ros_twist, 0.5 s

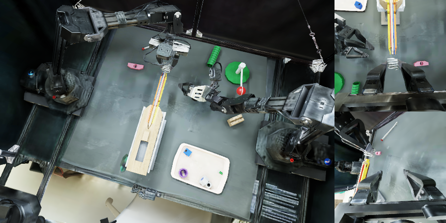R 144 -27 68, 40 77 -50, 33 -63 -71, 61. L 184 69 116, -52 1 -85, -1 100 2, 33. Camera -204 -40 936, 24 7 -97, 26 -97 0

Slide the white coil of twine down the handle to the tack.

right_twist: {linear: {x: -0.001, y: 0.000, z: 0.000}, angular: {x: 0.00, y: 0.00, z: 0.00}}
right_gripper: {position: 0.062}
left_twist: {linear: {x: -0.005, y: 0.000, z: 0.000}, angular: {x: 0.00, y: 0.00, z: 0.00}}
left_gripper: {position: 0.000}
